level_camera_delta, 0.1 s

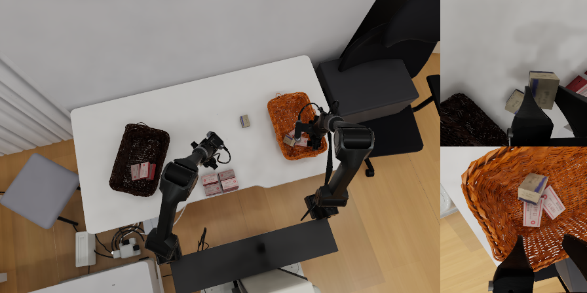R 385 1315 446, -3 100 6, 12 -6 99, 59. L -75 1359 365, -15 98 9, 69 17 -70, 37. Camera 1428, 0 96 29, 100 0 0

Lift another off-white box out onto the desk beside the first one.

R480522506500500500496 L496520502500497498463
